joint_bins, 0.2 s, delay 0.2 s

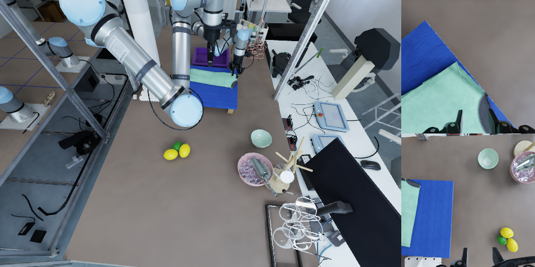R joints 75 -44 134 -166 132 22, 421 -366 523, 0 0 -100, -1 -100 0, 42. L joints -46 -149 -65 -99 -125 -105, 626 48 151, -1 -11 -99, 74 -67 7, 41. Camera 416 -1127 1000, -3 57 -82, 100 6 1

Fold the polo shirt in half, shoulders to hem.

128 128 128 128 128 128 123 129 124 133 129 130 120 123
